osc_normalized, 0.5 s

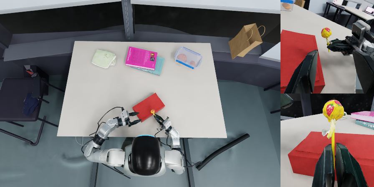R 247 -79 92, 69 72 8, 73 -68 -5, 3. L 227 33 153, 31 -95 -10, -90 -32 31, 45. Camera 57 32 1079, 33 -1 -94, 2 -100 1

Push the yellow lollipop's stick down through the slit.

[-0.047, 0.150, 0.029, 0.083, -0.107, 0.054, 1.00, 0.001, 0.000, 0.002, -0.002, -0.004, 0.000, -0.11]
